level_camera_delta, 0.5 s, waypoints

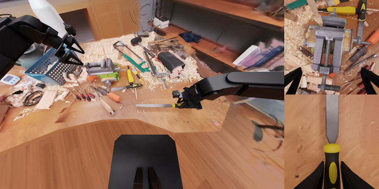R 202 420 183, -30 95 1, 1 -1 100, 28. L -326 291 402, 51 85 14, 27 0 -96, 99. Base. Camera 465, 0 86 51, 100 0 0

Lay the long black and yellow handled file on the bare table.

R506517499500500498472 L502502501500500500500 B500500500
